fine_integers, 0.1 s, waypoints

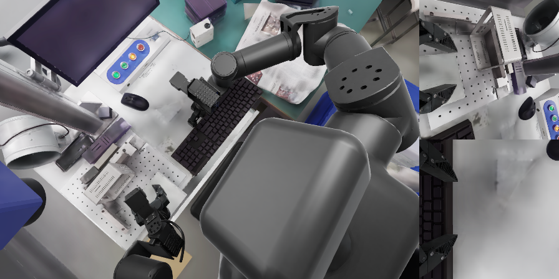R 323 -160 14, 6 0 -100, -1 -100 0, 104. L 283 211 86, 60 -1 -80, -22 -96 -15, 69. Camera 152 18 839, 10 -13 -99, -79 -62 0
32260,-15992,1352,-31378,206,-978,10353,28329,21124,8584,-28860,3902,-9544,6950

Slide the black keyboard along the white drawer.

29610,-16043,1289,-31396,47,-733,10344,25779,23023,9633,-27776,7125,-8873,6834
